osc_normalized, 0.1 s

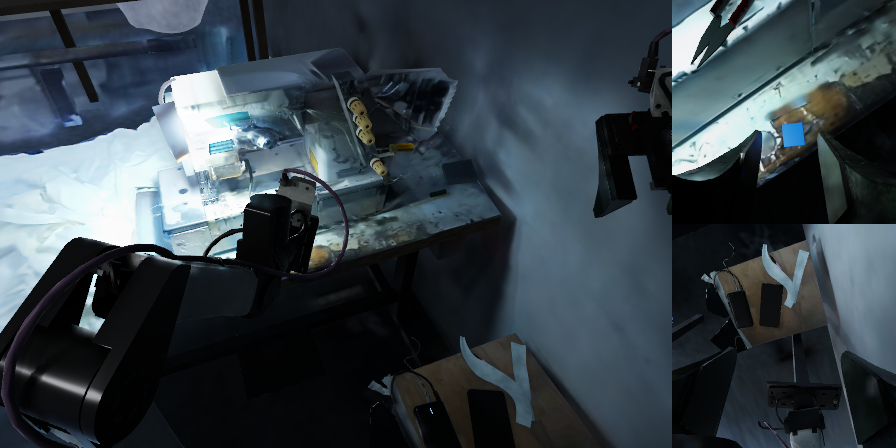R 284 -252 306, 49 0 -87, 2 -100 2, 87. L 417 206 87, 89 -14 -43, -23 -96 -16, 46. Camera -105 122 664, 70 0 -71, 0 -100 0

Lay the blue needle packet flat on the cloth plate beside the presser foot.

[0.000, 0.000, 0.000, 0.000, 0.000, 0.000, -1.00, -0.008, 0.002, -0.016, -0.032, 0.008, 0.022, -0.06]
